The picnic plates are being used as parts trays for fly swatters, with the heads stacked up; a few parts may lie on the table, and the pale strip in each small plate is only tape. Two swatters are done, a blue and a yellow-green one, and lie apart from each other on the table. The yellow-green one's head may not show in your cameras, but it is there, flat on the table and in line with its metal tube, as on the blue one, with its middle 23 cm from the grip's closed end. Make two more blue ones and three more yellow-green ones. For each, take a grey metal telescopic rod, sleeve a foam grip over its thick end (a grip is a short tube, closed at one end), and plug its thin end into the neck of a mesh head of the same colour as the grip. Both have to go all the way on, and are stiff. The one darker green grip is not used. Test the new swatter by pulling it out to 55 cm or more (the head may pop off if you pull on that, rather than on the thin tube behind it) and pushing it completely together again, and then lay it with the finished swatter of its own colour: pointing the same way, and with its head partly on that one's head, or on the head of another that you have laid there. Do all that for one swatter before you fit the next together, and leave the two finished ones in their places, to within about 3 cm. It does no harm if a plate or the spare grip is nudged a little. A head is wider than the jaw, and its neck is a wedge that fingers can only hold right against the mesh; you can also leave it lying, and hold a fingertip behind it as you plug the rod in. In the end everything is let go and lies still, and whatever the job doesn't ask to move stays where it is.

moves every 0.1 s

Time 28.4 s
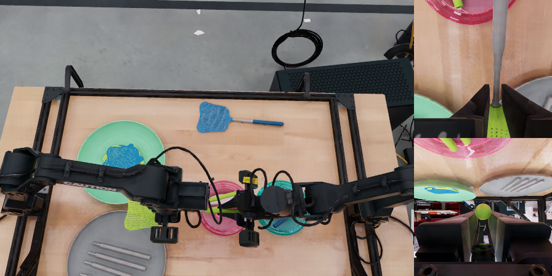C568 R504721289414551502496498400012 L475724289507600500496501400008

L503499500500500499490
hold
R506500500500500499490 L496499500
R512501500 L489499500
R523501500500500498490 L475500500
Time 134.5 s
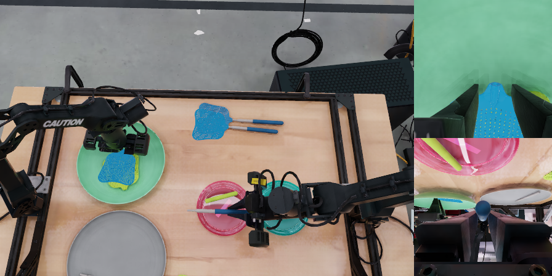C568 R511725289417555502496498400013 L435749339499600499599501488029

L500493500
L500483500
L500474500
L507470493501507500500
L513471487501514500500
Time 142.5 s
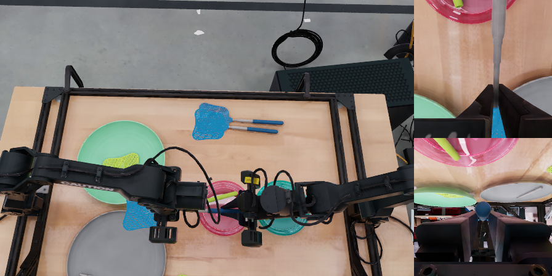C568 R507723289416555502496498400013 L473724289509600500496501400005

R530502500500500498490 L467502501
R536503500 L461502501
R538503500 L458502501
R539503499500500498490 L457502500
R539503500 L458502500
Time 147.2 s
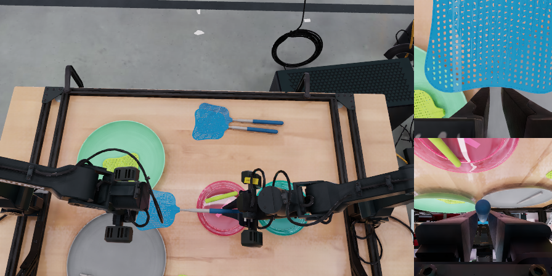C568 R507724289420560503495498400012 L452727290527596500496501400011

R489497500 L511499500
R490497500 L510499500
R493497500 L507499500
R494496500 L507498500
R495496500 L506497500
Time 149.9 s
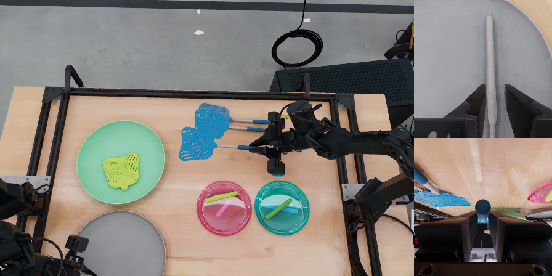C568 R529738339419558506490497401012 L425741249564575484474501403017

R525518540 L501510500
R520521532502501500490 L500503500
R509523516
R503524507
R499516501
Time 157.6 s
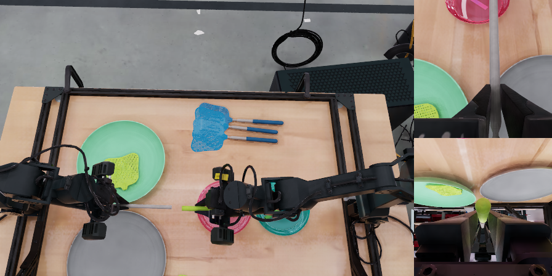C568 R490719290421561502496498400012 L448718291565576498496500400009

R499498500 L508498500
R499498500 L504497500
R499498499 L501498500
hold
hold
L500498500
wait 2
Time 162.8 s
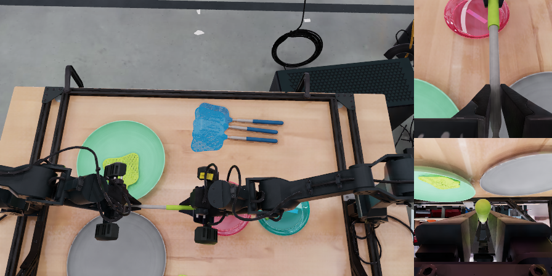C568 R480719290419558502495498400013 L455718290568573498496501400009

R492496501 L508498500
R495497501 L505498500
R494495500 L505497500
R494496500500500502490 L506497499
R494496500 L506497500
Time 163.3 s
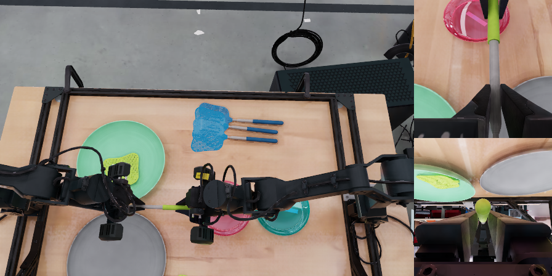C568 R478719290418558502495498400013 L457718290568573498496501400009

R495497501 L505498500
R495497500 L506498499
R494496500 L506498500
R494496500 L506497500
R494496500500500502490 L506498500
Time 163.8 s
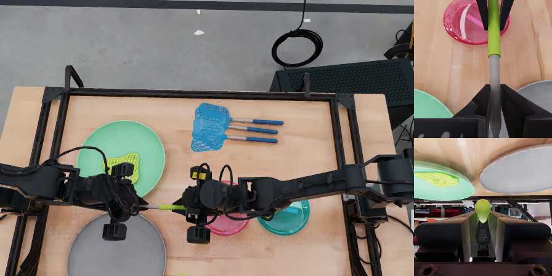C568 R475718290418557502496498400013 L459718290568573498496501400009

R494496500 L506498500
R494498500 L506498500
R494496500 L506498500
R495497500 L505498500
R496496500 L505498500
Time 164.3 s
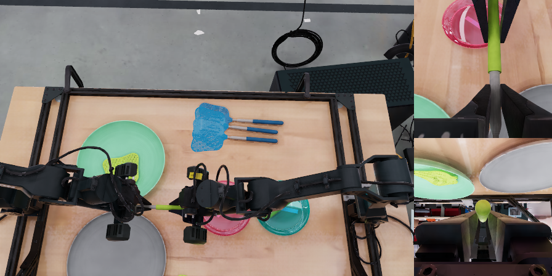C568 R474719290418557502496498400013 L461718290568574498496500400009

R496497501 L505498500
R496496501 L504497499
R496495501 L504497500
R497494500 L503496500
R497495500 L503496500
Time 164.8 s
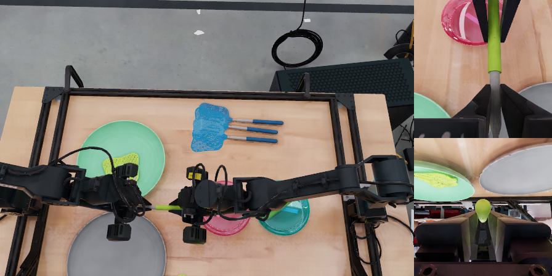C568 R473719290419558502496498400013 L461719290566575498496500400009

R497495500 L504496500
R497495501 L504495500
R497494500 L503495499
R497494500 L503496500
R497495501 L503496500
R497494501 L504495500
R497494500 L504495500
R498494500 L502495500
R499495500 L501496500
R499495500 L501497500500500498516
R500496500 L501497499500500498516
R500497501 L498493500500500498513
L492492500
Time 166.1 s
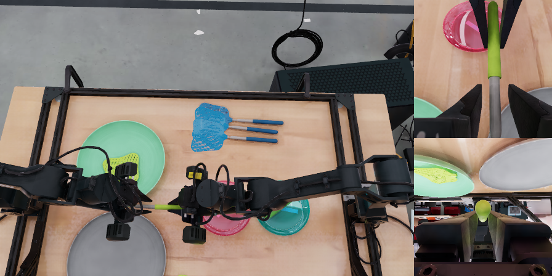C568 R473718290417556502496498400012 L461716290569572498496501400024

R506501501 L485490503501505504506
R510502500 L480490506501511507506
R525507500 L478503512503523513523
R537509499 L479516516506532519520
R545510499 L479524519509538521532
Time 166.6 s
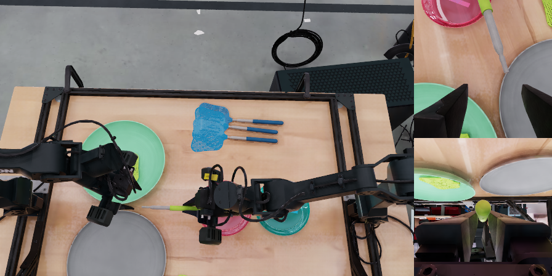C568 R484720290417556502496498400012 L451717296549585481462501407052

R548511499 L480525520511539521522
R550512500500500499490 L479526520514539519514
R550512500 L479526520517539518500
R542509500 L480526520520538515500
R534507500 L481526520521538513500
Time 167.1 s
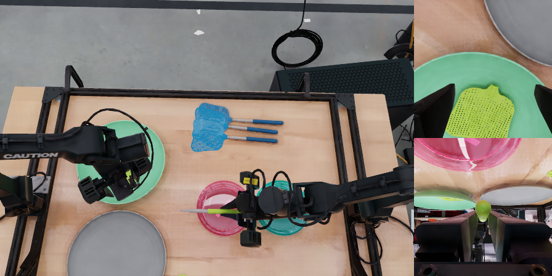C568 R507725289417556502496498400012 L441729307507599488412500453070

R518503500 L485527515516529508500
R508502500 L488529512512521505500
L494523506506510502500
L499517501502503501500
L501508500
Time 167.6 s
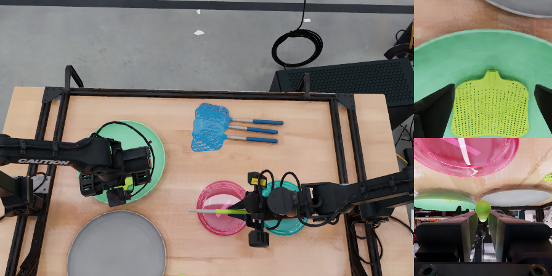C568 R511726289417556502496498400012 L437740311499600501403499477070

L500503500
hold
hold
hold
L500505499498500499480
L501510499495500499480
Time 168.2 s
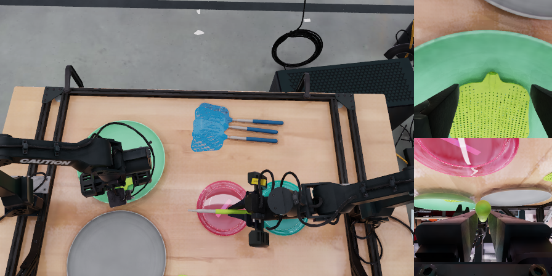C568 R511725289417556502496498400012 L437742311500600499403499477057

L502514499494500499472
L501515499495500499482
L500513499497500499488
L500509500
L501505501
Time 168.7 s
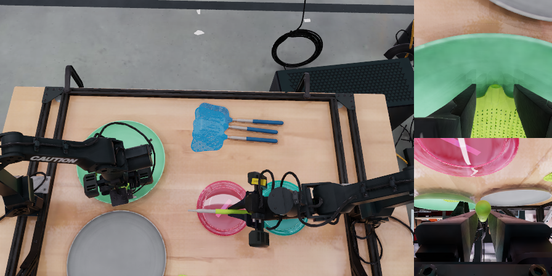C568 R511725289417556502496498400012 L437747310501600493403499476033

L500503501
L499501502
L499501504
L499501503
L499500502
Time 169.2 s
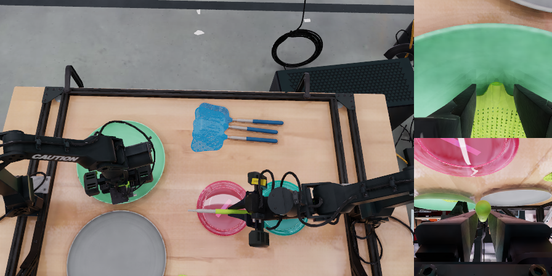C568 R511725289417556502496498400012 L437748312501600493403499476033

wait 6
L499501501
hold
hold
L500501501
L500501501500500500493
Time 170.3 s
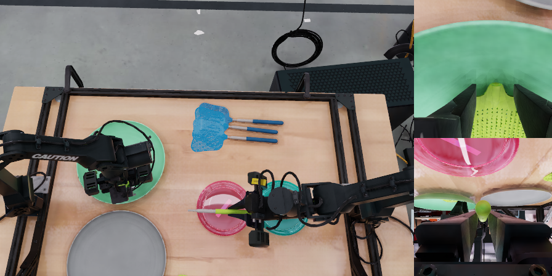C568 R511725289417556502496498400012 L437748312501600493403499476031

L499501502500500500493
L499500501500500500493
L499501501500500500494
L500500501500500500495
L500500500500500500505
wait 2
L500496500
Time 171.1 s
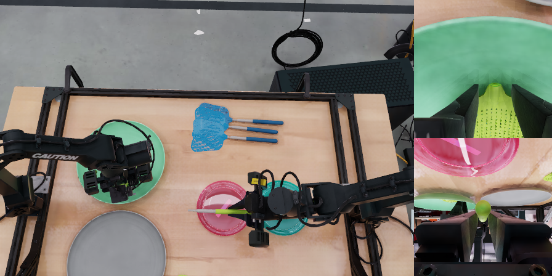C568 R511725289417556502496498400012 L437748312501600493403499477029

L500492500
L500481500
L500471500
L511469494500488500500
L521471488500476500500
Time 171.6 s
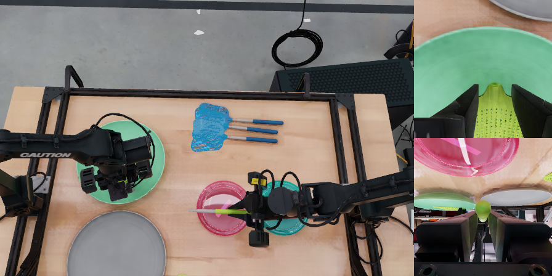C568 R511725289417556502496498400012 L440737311502600493405499468029

R495498499 L533476481499463500500
R490496499 L538480478499457500500
R482494499 L540482474499455500500
R476494499 L540482473499454500500
R481496499 L539482472498455501500
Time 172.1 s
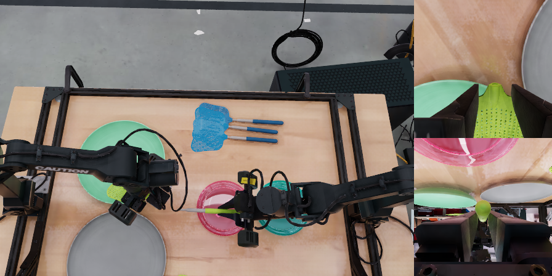C568 R503723289417556503495498400012 L459727298505600497453500412029

R487498499 L539482472498455501500
R495500500 L530486477499465501500
R498500500 L521490484499476501500
L509496493500489501500
L503498498500496500500
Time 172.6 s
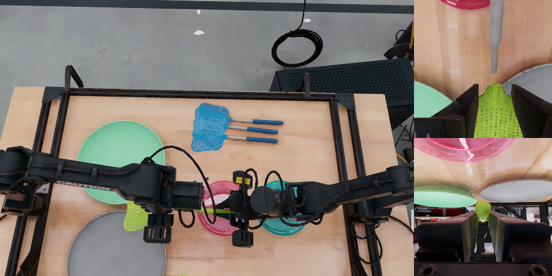C568 R501723289417556503495498400012 L471723289505600500496500400029

hold
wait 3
R499499500
R498499499500500499490
R496498499500500498490
R495498499
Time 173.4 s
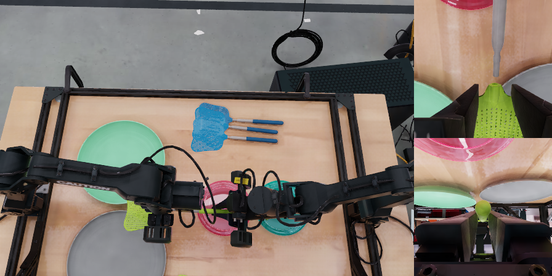C568 R500723289418557503496498400012 L471723289505600500496500400029

R493498500
R493499501
R493499500
R495500500
R497500500
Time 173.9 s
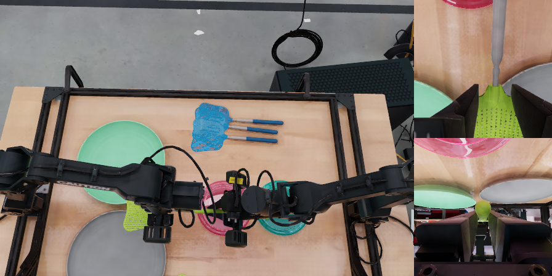C568 R497723289418558503495498400012 L470723289504600500496500400029

hold
hold
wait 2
R499499500
R498499500 L501500500
R496498500 L501499500
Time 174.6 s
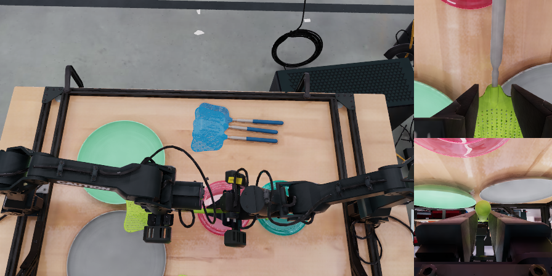C568 R497722289418558503495498400012 L471723289504600500496500400027

R495498501 L502499500
R495499500 L502499500
R495499500 L502499500
R500500500 L500500500
R500500500
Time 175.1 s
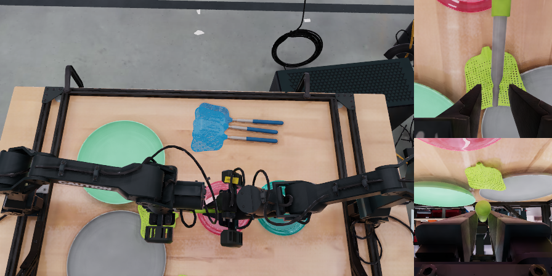C568 R495721289418557503495498400012 L471722289504600500496500400024

hold
hold
hold
hold
R508501500
R515501500
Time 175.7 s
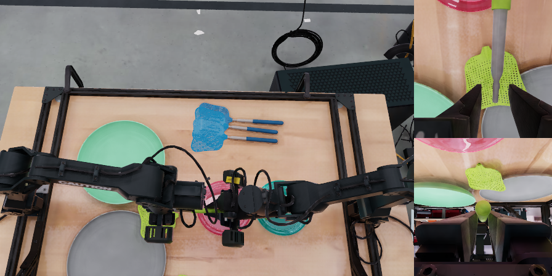C568 R496721289418558502496498400012 L471722289504600500496500400024

R531503500
R544503500
R556506501 L502505501498498502514
R561507501500500501490 L504510502496496505506
R561507501 L507524506491489511529
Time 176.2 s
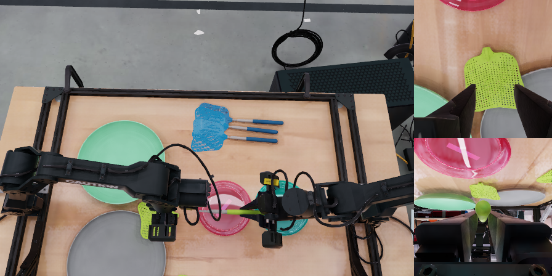C568 R521723288418557502496498400012 L472725290500600496500496400037

R559507501 L510535507487485515525
R543505501 L511537508487486513529
R527504501 L510535505490489510514
R511500500 L507525502495494505508
R504500500 L503516500498498502500
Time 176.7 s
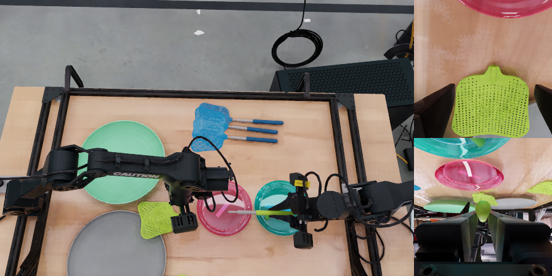C568 R537724288417556502496499400012 L476741293485597480521483404070

L501507500
L501503499
hold
hold
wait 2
L500505499501500500485
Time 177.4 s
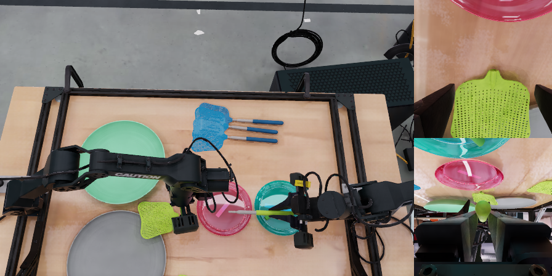C568 R537724288417556502496498400012 L477742292485597480521483404068

L500508498501501501485
L501512497501501501470
L501514497501501501478
L500513498501500501485
L500511498
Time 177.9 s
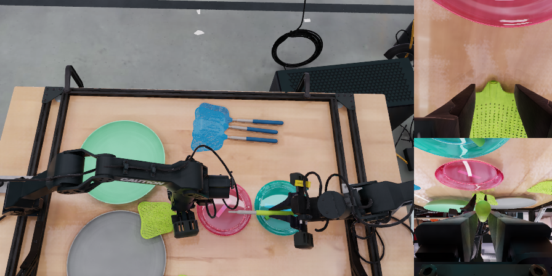C568 R537724288417556502496498400012 L477748291483597481519485403034

L500507499
L499505500
hold
hold
hold
